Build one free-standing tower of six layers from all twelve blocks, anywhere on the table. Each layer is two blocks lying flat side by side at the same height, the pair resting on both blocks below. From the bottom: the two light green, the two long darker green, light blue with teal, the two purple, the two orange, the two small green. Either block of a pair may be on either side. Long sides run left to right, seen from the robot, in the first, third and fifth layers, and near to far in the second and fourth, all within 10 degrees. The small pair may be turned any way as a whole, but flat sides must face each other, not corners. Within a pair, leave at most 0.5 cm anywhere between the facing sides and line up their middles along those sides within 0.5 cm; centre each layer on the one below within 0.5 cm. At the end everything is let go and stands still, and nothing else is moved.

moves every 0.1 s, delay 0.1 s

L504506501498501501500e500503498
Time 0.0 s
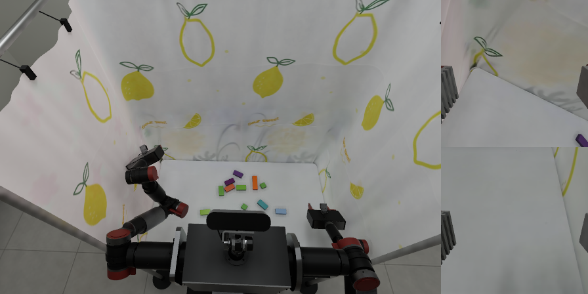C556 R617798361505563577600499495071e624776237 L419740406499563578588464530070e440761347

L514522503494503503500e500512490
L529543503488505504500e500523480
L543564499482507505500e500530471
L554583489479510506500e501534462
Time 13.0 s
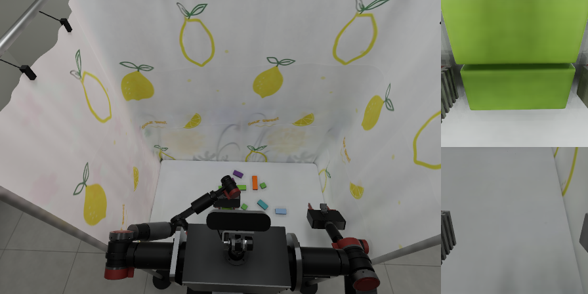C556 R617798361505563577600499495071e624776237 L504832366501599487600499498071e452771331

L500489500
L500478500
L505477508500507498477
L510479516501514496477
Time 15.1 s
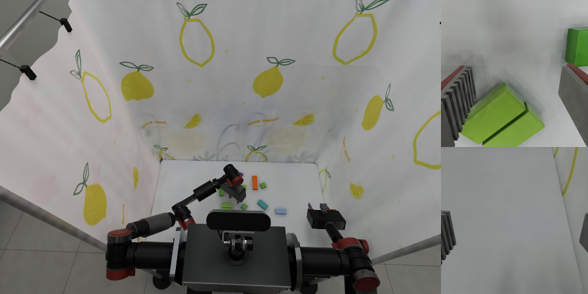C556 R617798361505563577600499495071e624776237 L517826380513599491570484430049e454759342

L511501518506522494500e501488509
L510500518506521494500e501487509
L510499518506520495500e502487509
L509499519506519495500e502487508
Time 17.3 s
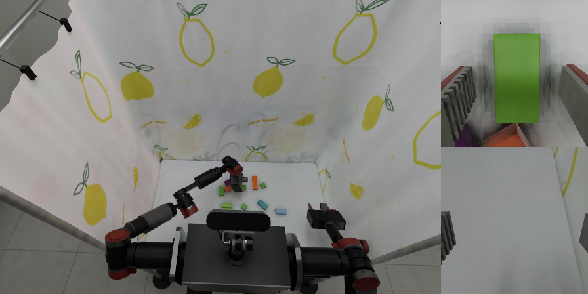C556 R617798361505563577600499495071e624776237 L526830400527596499501499400049e458744350

L500509500
L501505500
L501502500501501500473
L500500500501501500473
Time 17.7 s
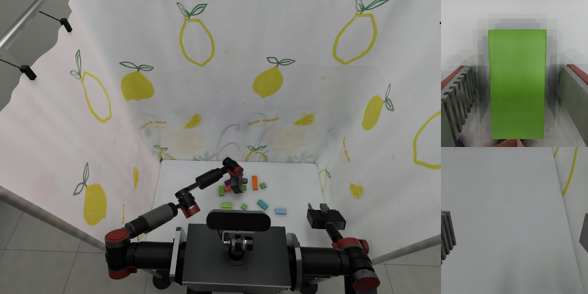C556 R617798361505563577600499495071e624776237 L527832400528596500500500400039e460742350

L500500501500500500482
L500501500499500500493e500496502
L500500500500500500494
L500500500500499500494e495505501
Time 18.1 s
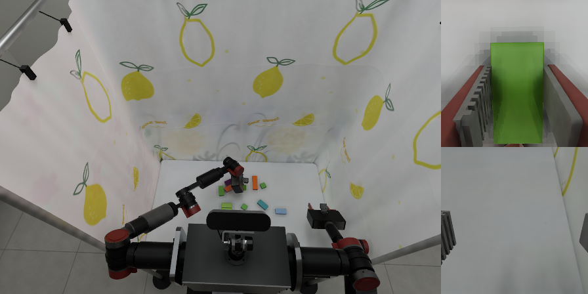C556 R617798361505563577600499495071e624776237 L528831400529596500500500400028e460742350

L499490500500500500504
L499478500
L493477490499492503500
L488477481498485506500
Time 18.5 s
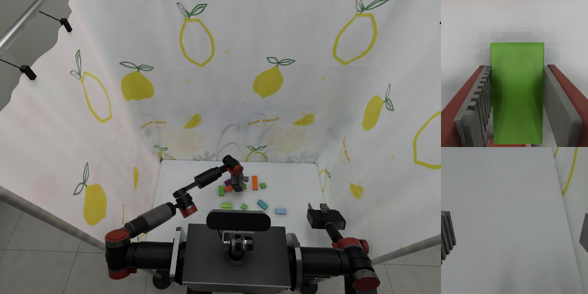C556 R617798361505563577600499495071e624776237 L527824399527596501506499400028e455746351

L486479478498485507500
L486478478499484507500
L492488487499492504500
L498499497e503504496
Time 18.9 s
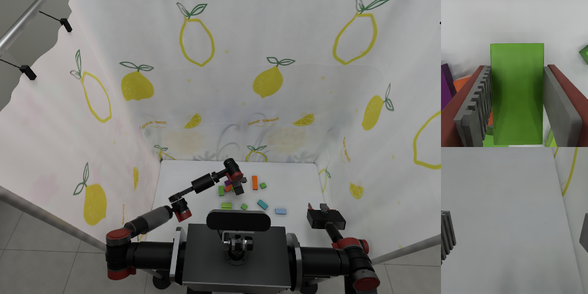C556 R617798361505563577600499495071e624776237 L521816391517598503526499403028e451753349

Le503503496
hold
hold
L501501498500499500500e500502499
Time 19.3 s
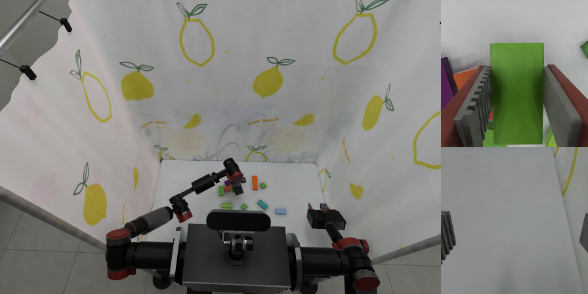C556 R617798361505563577600499495071e624776237 L520816392517598503526498403028e451754348

L499503497501496501500e500506496
L497506495501493502500e500509493
L495508492501489502500e499513490
L493509490501485502500e499517487
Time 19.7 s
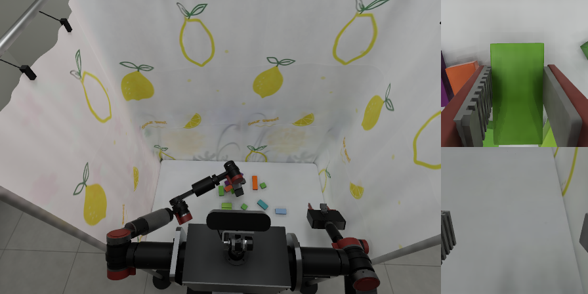C556 R617798361505563577600499495071e624776237 L520818389515599506536500407028e451758345

L492510488501483502500e499519484
L492510486502481502500e499521482
L491509485503478501500e499522479
L490508483503476500500e499522477
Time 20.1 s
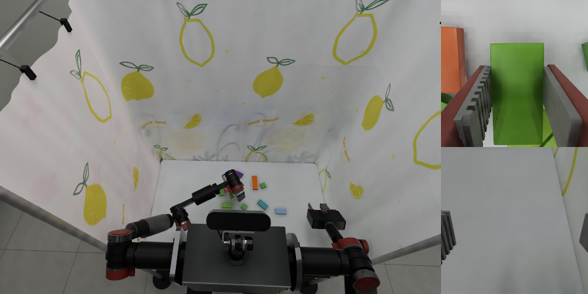C556 R617798361505563577600499495071e624776237 L516822384510599513563504422028e451765338

L490507482503476499500e499521475
L490505483503475499500e500520475
L489503482503474498500e500518474
L489501482504475497500e499517474
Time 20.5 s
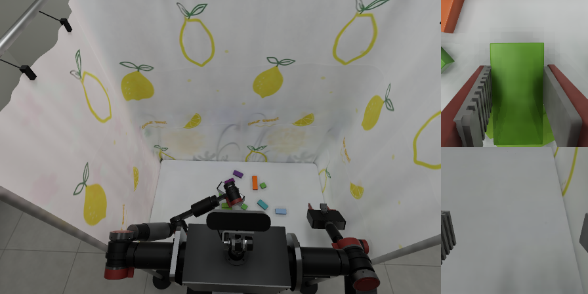C556 R617798361505563577600499495071e624776237 L511824377505598521588505453028e450774328

L489500483503476497500e499515475
L490499484502478496500e500512477
L490499486502480496500e499511480
L492498489502484497500e500508483
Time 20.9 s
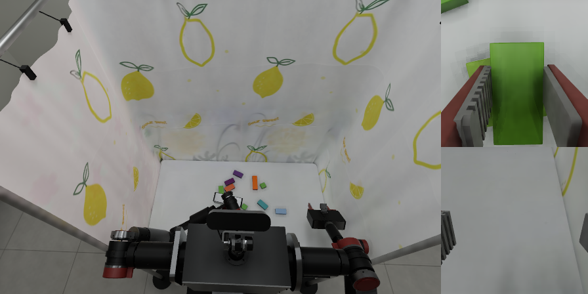C556 R617798361505563577600499495071e624776237 L506823371503597526599501485027e450779319

L494499492502488498500e500505487
L496500495501493499500e500503493
L498500498e500501497
hold
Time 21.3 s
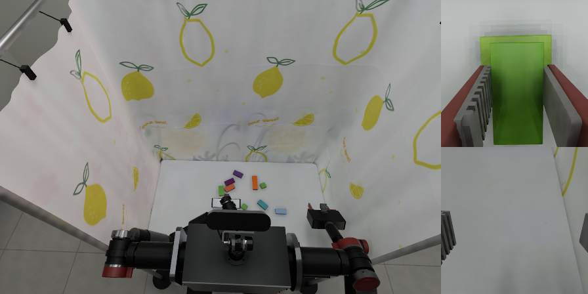C556 R617798361505563577600499495071e624776237 L504823369501596527600500496027e449781315

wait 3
L496503503
L492506506
L491507507
L495504504e505502488
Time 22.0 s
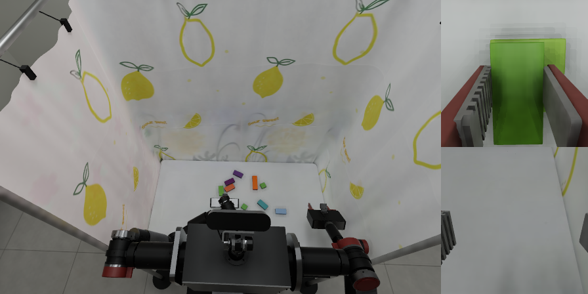C556 R617798361505563577600499495071e624776237 L501825370501596527600500497027e449782314

L498505501e510502484
L500508499
L500506500
L500503500
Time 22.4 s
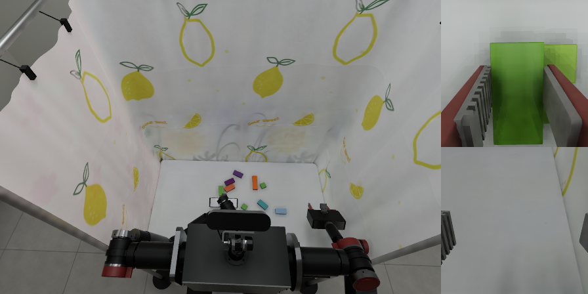C556 R617798361505563577600499495071e624776237 L501827371501596527600500497027e450783311

L500501500500499500516e505500493
L500500500500499500516e505500494
L500500500500500500509
L500500500
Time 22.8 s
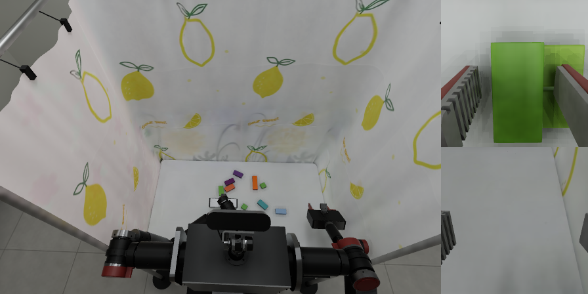C556 R617798361505563577600499495071e624776237 L500828371500596527600500498043e451783310

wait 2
L500489500
L500478500
L498477510499493498528
L496479519498486496528
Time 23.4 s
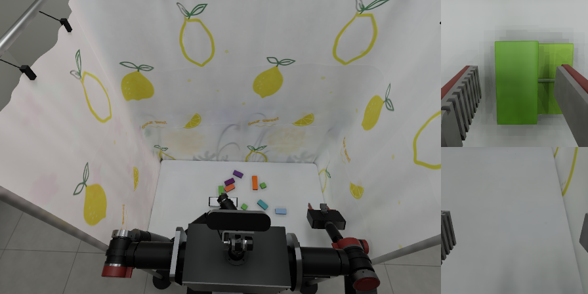C556 R617798361505563577600499495071e624776237 L500821372501596526600499502052e453781311

L498488512499491498518
L501497503500498500506
hold
hold
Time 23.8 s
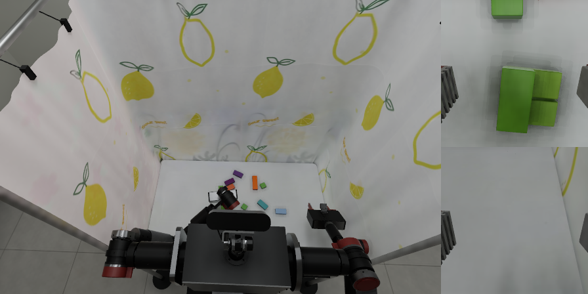C556 R617798361505563577600499495071e624776237 L500818376500597526599497510071e456778314

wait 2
Le499500500
L499501502500496499500e499500502
L498503505499491498500e499499504
L497505508498488497500e499497507
L497505510498485496500e499496510
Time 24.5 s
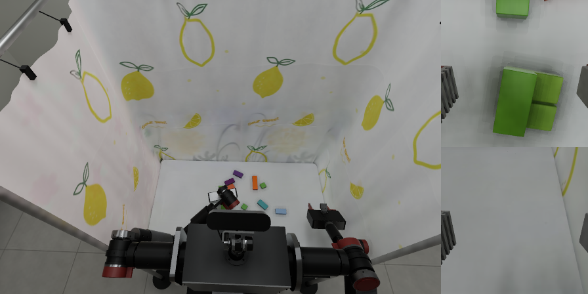C556 R617798361505563577600499495071e624776237 L499819377500597524597495522071e456778315

L497506511497481495500e499495511
L496506513497479495500e499494513
L496506514496477495500e498493514
L496506514496475494500e499492515
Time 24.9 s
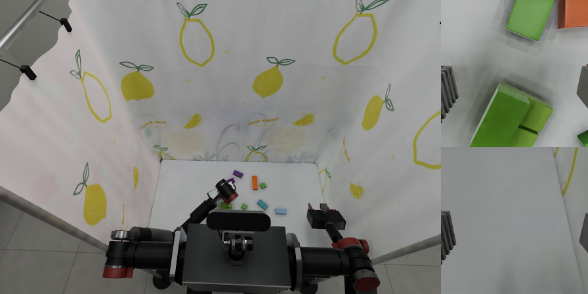C556 R617798361505563577600499495071e624776237 L498822383500598518584490553071e455776320

L496505514496474494500e498493514
L497504514495473494500e499491515
L497503514495472494500e499491515
L498503513495473494500e498492514
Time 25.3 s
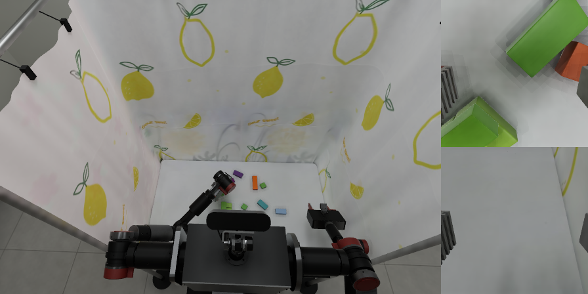C556 R617798361505563577600499495071e624776237 L496825388502599511553489584071e455772326

L499502511495474494500e498492513
L500501510495475494500e498492512
L500501510495477495500e499492511
L500500509495479495500e499492510
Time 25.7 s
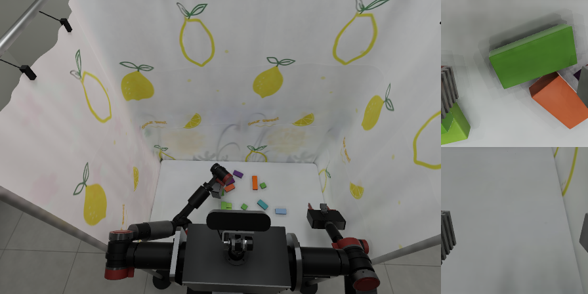C556 R617798361505563577600499495071e624776237 L496826393508600504516494599071e454769332

L501499507495482496500e499493509
L502499505496486497500e499494507
L502499504498490498500e499496504
L500499503499494499500e499498502
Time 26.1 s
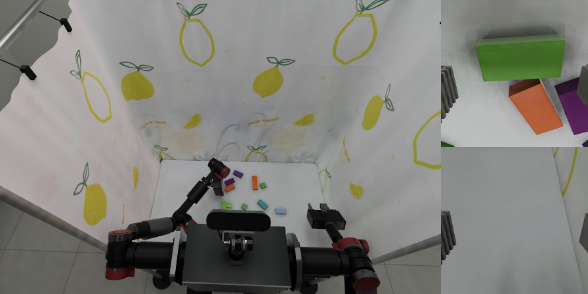C556 R617798361505563577600499495071e624776237 L497825395512599501493500600071e454766335

Le500499501
hold
hold
hold
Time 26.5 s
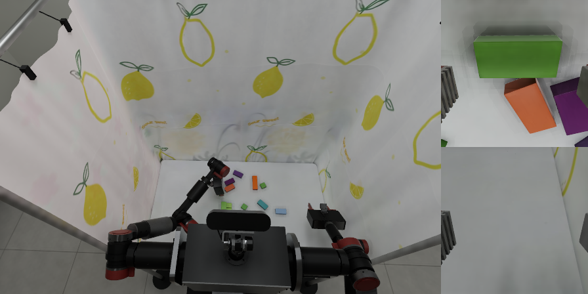C556 R617798361505563577600499495071e624776237 L497825395512599501491501600071e454766335

hold
L499506499
L499512499
L499513499
L499513499
L499514499
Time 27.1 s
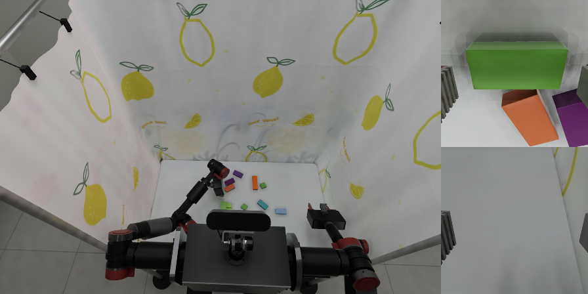C556 R617798361505563577600499495071e624776237 L497830395513599501490500600071e453767335

L500510500e492502503
L500505500e492501504
L499503500500500500480
L500501500500500500480
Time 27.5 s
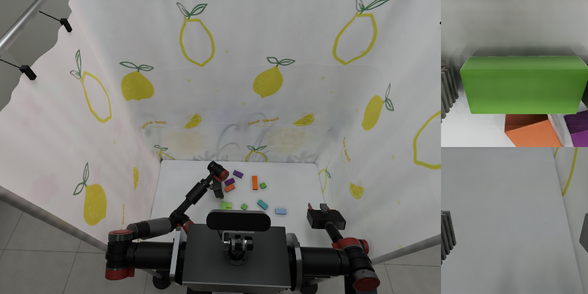C556 R617798361505563577600499495071e624776237 L497834395512599500491501600062e451768335

L500500500500500500489
L500500500500500500494
L500500500500500500494
L500500500500500500494
L500489500500500500504
L500478500
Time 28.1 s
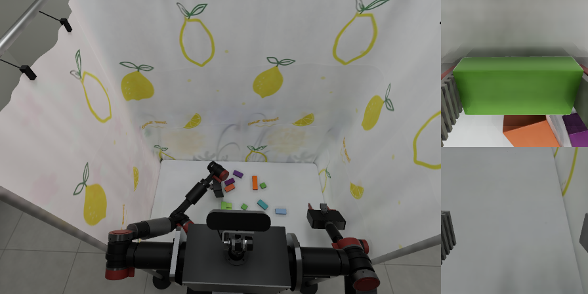C556 R617798361505563577600499495071e624776237 L496832395512599501491501600057e451768335

L508471486500507500500
L515467472500513500500
L510482481500508500500
L502497495e496501502
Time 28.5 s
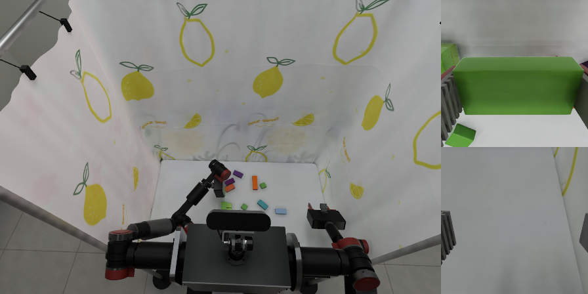C556 R617798361505563577600499495071e624776237 L501820388513599500502500600057e453768334

Le495500504
hold
hold
hold
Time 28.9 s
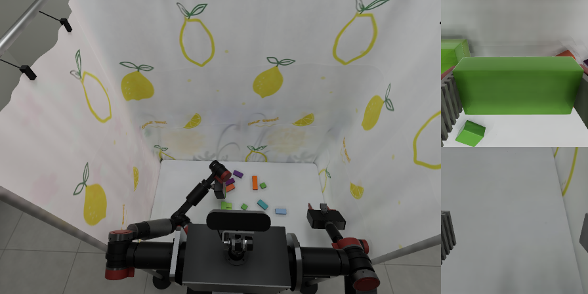C556 R617798361505563577600499495071e624776237 L500821387512599499502501600057e452770332

hold
L506502490e500504495
L519506465e501513482
L528508444e503520472
L523506451499500500500e503515476
L510503478e501506490
